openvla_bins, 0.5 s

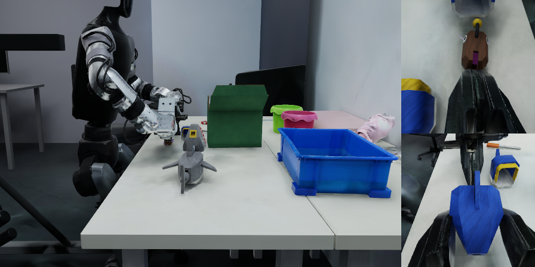R -101 -6 1106, -3 11 99, 100 2 3, 41. L -101 3 1199, -1 72 -69, -100 0 1, 4. Camera 272, 0 -98 -20

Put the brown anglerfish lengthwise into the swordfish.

128 128 128 128 128 128 90 131 95 124 159 124 126 0
